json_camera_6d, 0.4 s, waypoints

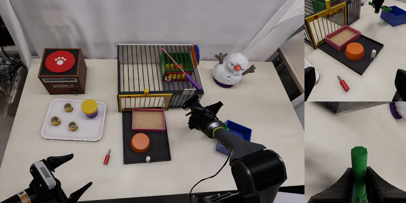R 244 57 855, 40 1 92, 71 -64 -31, 16. L -225 211 588, 63 -27 73, 65 69 -31, 99. Camera 867, 10 -48 -87
{"right": {"position": [0.244, 0.057, 0.855], "rotation": [-0.580, -0.771, 0.261, 0.708, -0.636, -0.307], "gripper": 0.016}, "left": {"position": [-0.225, 0.211, 0.588], "rotation": [0.420, -0.673, -0.609, 0.653, 0.690, -0.312], "gripper": 0.099}}

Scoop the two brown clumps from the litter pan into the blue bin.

{"right": {"position": [0.307, 0.055, 0.840], "rotation": [-0.463, -0.871, 0.166, 0.793, -0.490, -0.362], "gripper": 0.000}, "left": {"position": [-0.225, 0.212, 0.588], "rotation": [0.421, -0.674, -0.607, 0.657, 0.688, -0.309], "gripper": 0.100}}
